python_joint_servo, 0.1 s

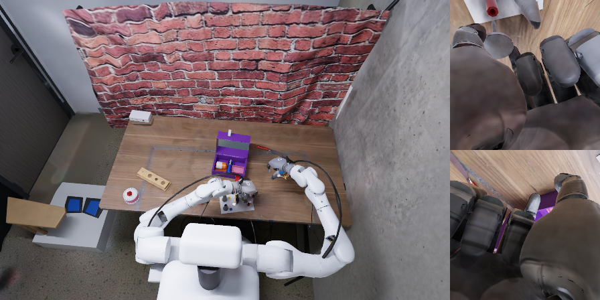R joints -51 -67 -6 -111 -19 14 42, 522 -265 177, 0 0 -100, -98 -22 -1, 26, tips -60 -146 233, -56 -179 233, -28 -144 134, -8 -148 132, 10 -153 129. L joints 29 25 56 -112 53 -5 -44, 399 -153 90, 0 0 -100, 74 -67 0, 34, tips -68 144 219, -69 190 220, -32 146 135, -10 144 129, 6 152 117. Camera -191 -40 1440, 56 3 -83, 8 -100 2
right.servo_j([-0.896, -1.177, -0.106, -1.931, -0.338, 0.251, 0.731])
right.gripper.move(0.026)
right.move_thumb(-0.060, -0.146, 0.233)
right.move_index(-0.056, -0.179, 0.233)
right.move_middle(-0.028, -0.144, 0.134)
right.move_ring(-0.008, -0.148, 0.132)
right.move_little(0.010, -0.153, 0.129)
left.servo_j([0.508, 0.440, 0.973, -1.957, 0.928, -0.090, -0.760])
left.gripper.move(0.034)
left.move_thumb(-0.068, 0.144, 0.219)
left.move_index(-0.069, 0.190, 0.220)
left.move_middle(-0.032, 0.146, 0.135)
left.move_ring(-0.010, 0.144, 0.129)
left.move_little(0.006, 0.152, 0.117)

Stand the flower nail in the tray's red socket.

right.gripper.move(0.029)
right.move_thumb(-0.060, -0.147, 0.233)
right.move_index(-0.056, -0.178, 0.233)
left.servo_j([0.508, 0.436, 0.981, -1.934, 0.933, -0.103, -0.740])
left.gripper.move(0.000)
left.move_index(-0.069, 0.189, 0.220)
left.move_middle(-0.032, 0.146, 0.134)
